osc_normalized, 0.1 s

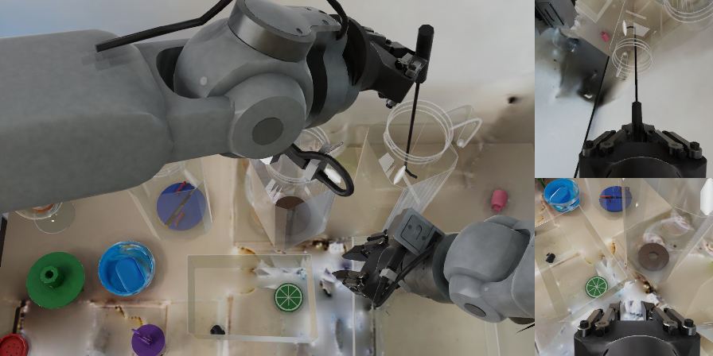R 362 -148 78, 25 40 -88, 85 -53 0, 31. L 491 -198 401, 46 -61 -64, 73 67 -11, 14. Camera 115 -36 962, 40 -1 -92, -2 -100 0

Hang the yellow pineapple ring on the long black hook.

[0.000, 0.000, 0.000, 0.000, 0.000, 0.000, 0.33, 0.011, -0.037, -0.147, 0.022, 0.024, -0.029, 1.00]
